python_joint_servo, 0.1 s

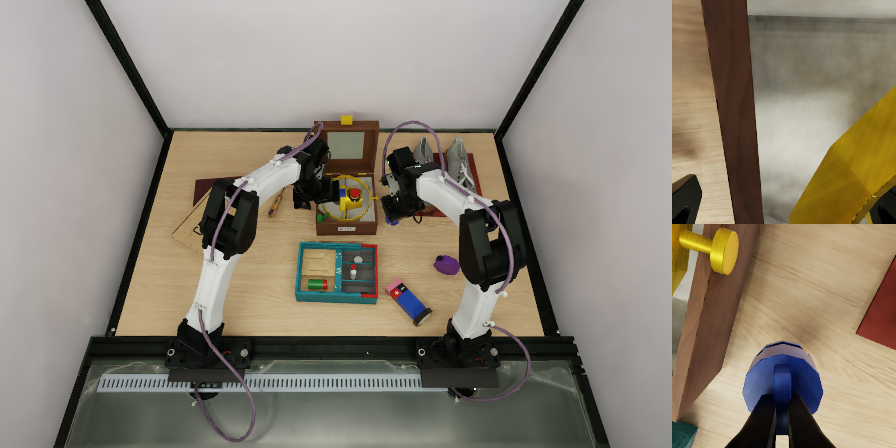R joints 19 106 76 -48 -1 0, 367 -178 82, 21 8 -97, 33 -94 0, 7. L joints -28 134 109 -52 14 -32, 427 29 44, 9 -31 -95, 0 -95 31, 89. Camera -179 -1 961, 50 -1 -86, 0 -100 1
right.servo_j([0.331, 1.851, 1.331, -0.836, -0.009, 0.002])
right.gripper.move(0.007)
left.servo_j([-0.486, 2.347, 1.911, -0.899, 0.239, -0.551])
left.gripper.move(0.089)

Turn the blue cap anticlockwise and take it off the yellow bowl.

right.servo_j([0.320, 1.881, 1.274, -0.767, -0.005, 0.014])
right.gripper.move(0.000)
